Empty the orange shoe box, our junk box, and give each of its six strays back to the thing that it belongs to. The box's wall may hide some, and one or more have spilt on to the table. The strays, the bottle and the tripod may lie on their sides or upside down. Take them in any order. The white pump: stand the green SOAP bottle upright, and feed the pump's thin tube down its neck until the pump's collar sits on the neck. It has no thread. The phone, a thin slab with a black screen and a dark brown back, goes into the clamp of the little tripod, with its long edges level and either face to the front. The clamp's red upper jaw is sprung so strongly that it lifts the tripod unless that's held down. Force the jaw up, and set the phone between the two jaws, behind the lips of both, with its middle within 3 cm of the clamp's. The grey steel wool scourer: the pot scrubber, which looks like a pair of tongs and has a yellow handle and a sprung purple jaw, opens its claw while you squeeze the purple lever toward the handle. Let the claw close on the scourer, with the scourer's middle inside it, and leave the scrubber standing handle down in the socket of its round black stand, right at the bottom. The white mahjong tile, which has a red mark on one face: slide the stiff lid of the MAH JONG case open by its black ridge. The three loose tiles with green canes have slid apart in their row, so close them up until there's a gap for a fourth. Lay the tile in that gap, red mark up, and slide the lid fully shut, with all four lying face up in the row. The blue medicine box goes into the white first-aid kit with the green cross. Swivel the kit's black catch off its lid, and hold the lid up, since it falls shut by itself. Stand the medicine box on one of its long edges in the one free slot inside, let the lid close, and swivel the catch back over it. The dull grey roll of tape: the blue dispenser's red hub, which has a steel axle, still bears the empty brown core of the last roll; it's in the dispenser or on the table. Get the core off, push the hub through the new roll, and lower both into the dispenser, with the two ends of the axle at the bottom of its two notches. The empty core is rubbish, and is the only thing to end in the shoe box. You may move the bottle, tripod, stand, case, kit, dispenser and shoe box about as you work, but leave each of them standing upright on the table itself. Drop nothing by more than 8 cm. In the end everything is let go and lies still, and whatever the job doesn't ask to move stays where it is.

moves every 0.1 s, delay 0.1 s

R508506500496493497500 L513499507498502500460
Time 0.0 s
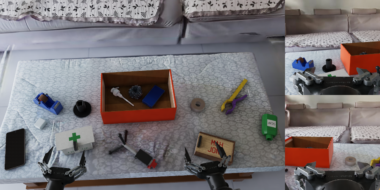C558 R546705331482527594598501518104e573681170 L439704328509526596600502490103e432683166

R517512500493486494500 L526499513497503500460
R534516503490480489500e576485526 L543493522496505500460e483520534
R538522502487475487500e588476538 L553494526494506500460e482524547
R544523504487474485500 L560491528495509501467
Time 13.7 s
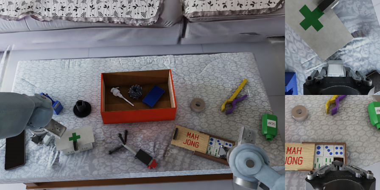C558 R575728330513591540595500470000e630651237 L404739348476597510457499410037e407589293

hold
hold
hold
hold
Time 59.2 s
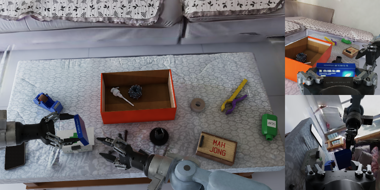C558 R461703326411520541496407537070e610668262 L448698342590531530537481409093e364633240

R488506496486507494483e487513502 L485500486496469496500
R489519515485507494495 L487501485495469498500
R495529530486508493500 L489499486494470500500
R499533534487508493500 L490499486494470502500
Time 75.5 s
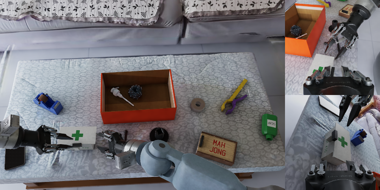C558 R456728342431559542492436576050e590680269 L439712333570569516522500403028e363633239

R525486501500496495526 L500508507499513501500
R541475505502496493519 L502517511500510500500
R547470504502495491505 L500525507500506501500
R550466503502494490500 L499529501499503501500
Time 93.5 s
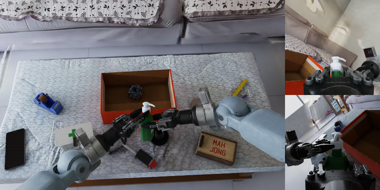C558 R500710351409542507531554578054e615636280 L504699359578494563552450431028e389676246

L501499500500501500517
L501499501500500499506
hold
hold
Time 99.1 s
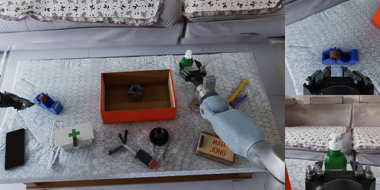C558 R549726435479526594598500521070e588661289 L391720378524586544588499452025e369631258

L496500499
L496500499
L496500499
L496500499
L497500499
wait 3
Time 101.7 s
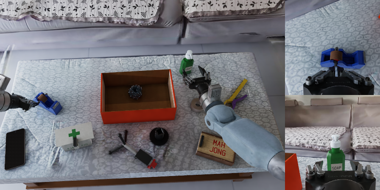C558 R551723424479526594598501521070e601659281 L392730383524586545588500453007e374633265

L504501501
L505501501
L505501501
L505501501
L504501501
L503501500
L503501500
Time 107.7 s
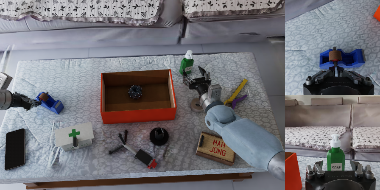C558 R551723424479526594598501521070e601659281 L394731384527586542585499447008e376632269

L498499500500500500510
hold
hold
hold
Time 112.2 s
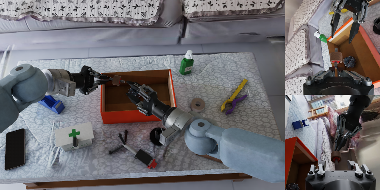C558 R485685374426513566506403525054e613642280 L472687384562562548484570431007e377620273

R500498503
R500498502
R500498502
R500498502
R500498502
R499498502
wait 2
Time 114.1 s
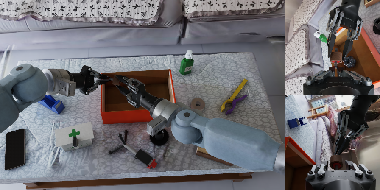C558 R476687382426513566505403525038e604645287 L472687384562562548484570431007e377620273

R501500500500500500468
R501500500500500500468
R501500500500500500468
R505500498
R510501497
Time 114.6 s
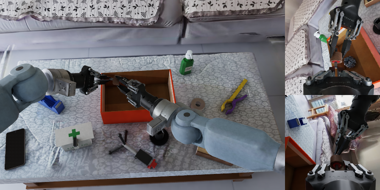C558 R476687382426513566505403525032e605645287 L472687384562562548484570431007e377620273

R511501497
R511501496
R512502496
R512502496
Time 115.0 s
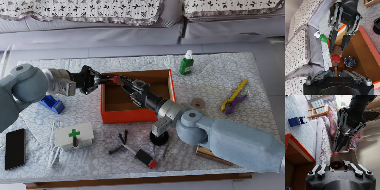C558 R480686381426513566506403525032e607644285 L472686384562561548484570431007e377620273

R507502497
R501502496
R498502496
R499503497
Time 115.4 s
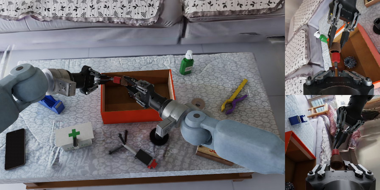C558 R483686381427513567506403525032e609643284 L472686384562562548484570431007e377620273

R499503498
R499503498
R499502498
R499502498
R499502498e501505497
R499502498e500505497
R500502498
R500501498
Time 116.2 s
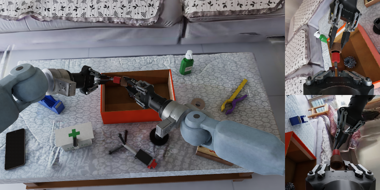C558 R483687381427513567506403525032e609644283 L472686384562562548484570431007e377620273

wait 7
R508501498
R516501496
R523512502497500488490
R523522506495499476490
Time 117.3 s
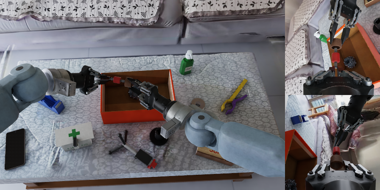C558 R487689380427516566502404526032e611642282 L472686384562562548484570431007e377620273

R522520511495498471490
R520523512495498470490
R519524514495499470490e487480520
R519525514494499469490e480482524
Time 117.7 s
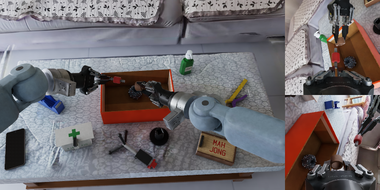C558 R497699383439550562462413533032e611632286 L472686384562562548484570431007e377620273

R520524515494499469490
R520523516495499469490
R522526516494499469490
R522526516494499469490
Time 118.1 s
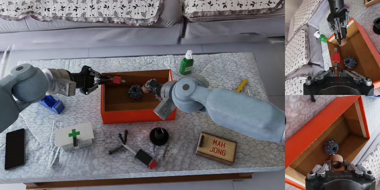C558 R505711388467576556428442537032e599625296 L472686384562562548484570431007e377620273

R523525517494499468490
R523525516494499468490
R522528516495499472490e444508520
R521532515496500475490e447519514
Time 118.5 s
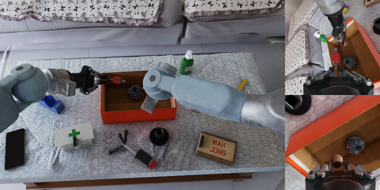C558 R512721393503587549409482538032e578621307 L472686384562562548484570431007e377620273

R515536508497501485490
R506534504499501494490
R507525503
R502519501
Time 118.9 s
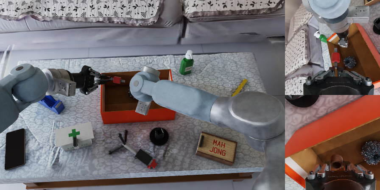C558 R517734396519587546408500538032e565628310 L472686384562562548484570431007e377620273

R501509501
R501504501e502509498
R501501501501500500514e503507498
R501501499500500501512
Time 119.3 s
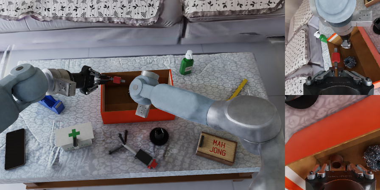C558 R517738396519586546408500538032e564631309 L472686384562562548484570431007e377620273

R501500500500500500511
hold
hold
hold
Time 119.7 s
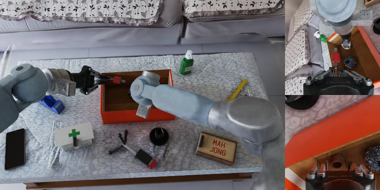C558 R517738396519587546408500538043e565631309 L472686384562562548484570431007e377620273

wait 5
R500485500
R500471500
R499453502501502501500
R498444501500505501500
R501439500500507501536
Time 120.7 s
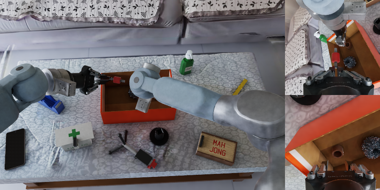C558 R518725396521587545409501541043e567625310 L472686384562562548484570431007e377620273

R505440499501508501536e510477499
R525456493501513500526e519483496
R538470487501516501508
R550489482500517500500
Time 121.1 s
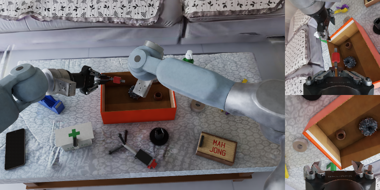C558 R525705394528586542417501555078e572616309 L472686384562562548484570431007e377620273

R552500482500517501500
R547519482500516501500
R545532483500515500500e515502494
R534547485499512499500e504508498
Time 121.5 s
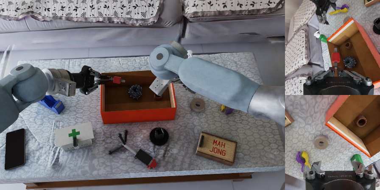C558 R545707388537587534433499574079e583616306 L472686384562562548484570431007e377620273

R529551491499510499500
R520545493499507500500
R514535493500506500500
R507517498500503500500
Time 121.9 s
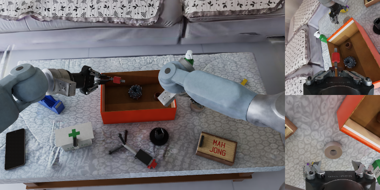C558 R555725384541587529443500582079e583622306 L472686384562562548484570431007e377620273

R502506499
hold
hold
hold
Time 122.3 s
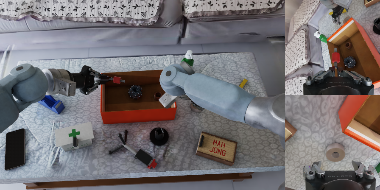C558 R557727384542587528444500583079e583624305 L472686384562562548484570431007e377620273

R502514501
R505528501
R508533499
R509528501
R505515502
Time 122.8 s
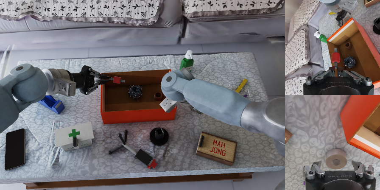C558 R558737384541587528444500583079e582629305 L472686384562562548484570431007e377620273

R504507500
R501502500500500500460
R501501500500500500460
R501501500500500500460
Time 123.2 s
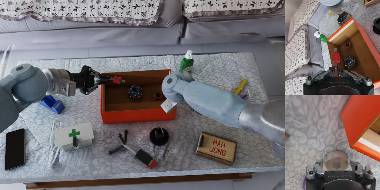C558 R559739385542587528444500583063e581631305 L472686384562562548484570431007e377620273

R501501500500500500460
R501501500500500500460
R501501500500500500460
hold
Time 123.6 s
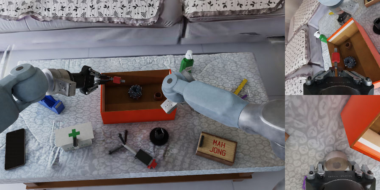C558 R559739385542587528444500583057e581630305 L472686384562562548484570431007e377620273

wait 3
R500487499
R500473499
R488456502503500507490
R476449502504500514490
R468447501505499519490
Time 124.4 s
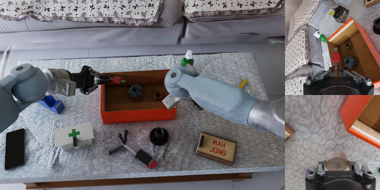C558 R557729384537589528445496584057e587625304 L472686384562562548484570431007e377620273

R463449500506499521490
R462450499506499521490
R462449499506500522490
R463449499506500522490
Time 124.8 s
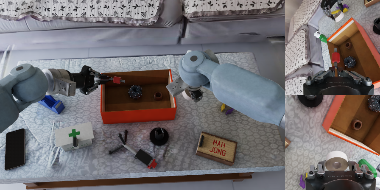C558 R544710383509594534450475583057e600619297 L472687384562562548484570431007e377620273

R464449499507499522490
R461452498507499523490
R460454497506500524490
R455466496507500527490
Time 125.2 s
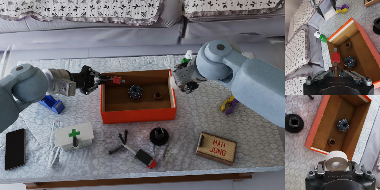C558 R529691383479589541463454580057e610620289 L472687384562562548484570431007e377620273

R451475496508499530490
R450494492507499530490e512542479
R450502493507500530490e506547481
R448510490506500531490
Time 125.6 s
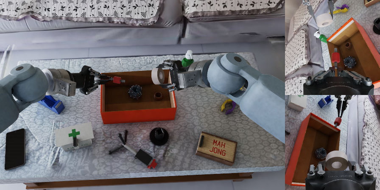C558 R509683382445567550487434574057e616631281 L472687384562562548484570431007e377620273

R450511491506500531490
R459511492505499524490
R470509495503500517490
R486501500502501509490
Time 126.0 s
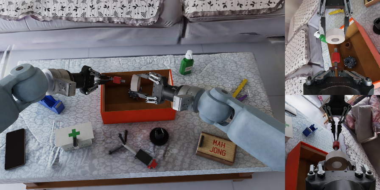C558 R491687379424537554514429569057e614647276 L472687384562562548484570431007e377620273

R495500500
R499496501
R499496501
R498496501
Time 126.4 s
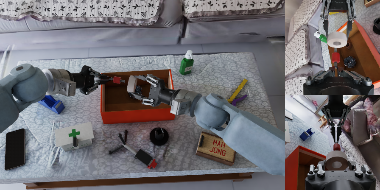C558 R489688378423533555518429568057e613650276 L472687384562562548484570431007e377620273

R498496501
R498496500
R498496500
R498496501
R498496501
R498496500
R498496500
R498496501
R493496502
R489496503
R489495503500499499490
R492496504
R492496504
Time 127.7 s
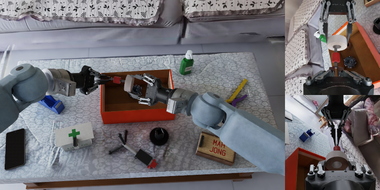C558 R486687379423533554518429568057e611651277 L472687384562562548484570431007e377620273

R491498502
R494498501
R494498501
R493498502
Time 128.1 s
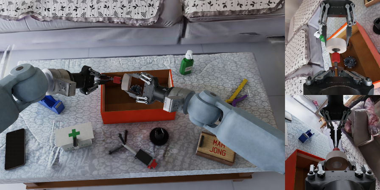C558 R484687380423533554517429569057e610651279 L472687384562562548484570431007e377620273

R493497501
R497497501
R498498501
R498498500
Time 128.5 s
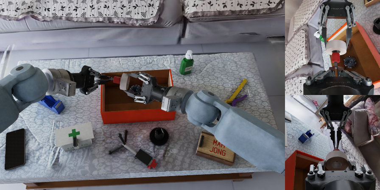C558 R483687380423533554517429569057e609651280 L472687384562562548484570431007e377620273

R498497500
R498497500
R498497500
R498497500
R498497500
R498498499
R498499499
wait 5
R498500499
R497500499
R496500500
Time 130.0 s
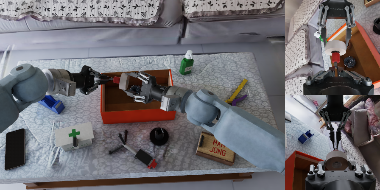C558 R482687380423534554517429568057e608651280 L472687384562562548484570431007e377620273

R494500501
R493500503
R493500502
R493500501
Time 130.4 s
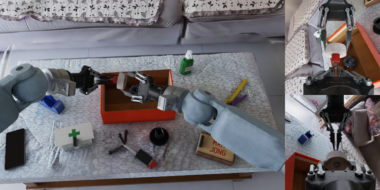C558 R480687381423534554517429568057e607652281 L472687384562562548484570431007e377620273

R496500501
hold
hold
hold
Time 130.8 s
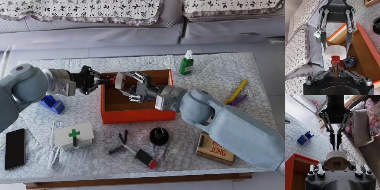C558 R479687381423534554517429568057e606652282 L472687384562562548484570431007e377620273

R497500500
R494500501
R493500502
R493500502
R496500501
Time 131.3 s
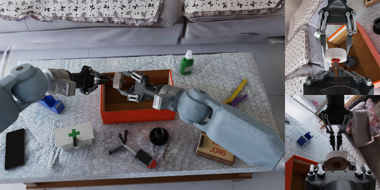C558 R477687382423533554517429568057e605652283 L472687384562562548484570431007e377620273

hold
R499500500500500500515
R499500500500500500515
R500500500500500500514
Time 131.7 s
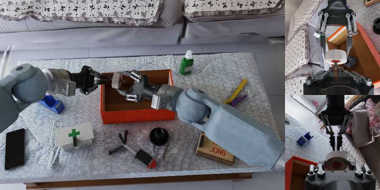C558 R476687382423533554517429568062e604652283 L472687384562562548484570431007e377620273

R501500501500500500505
hold
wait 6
R511496492
R521491484
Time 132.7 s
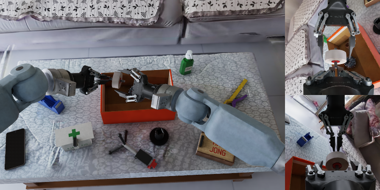C558 R476686381423533554517429568071e605652283 L472687384562562548484570431007e377620273

R522499477507493495500
R515508472514485489500
R511520473516482485500
R507521477517481485500
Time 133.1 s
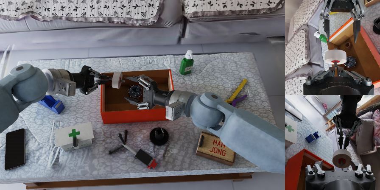C558 R484687372419534547500419559071e612648278 L472687384562562548484570431007e377621273

R505523479517480485465 L487505500496494498493
R507525481518480485465 L474510501491488496493
R507523482518481485475e501499500 L456517503487481496493
R507523481518481485492e500499500 L446520505486477496493
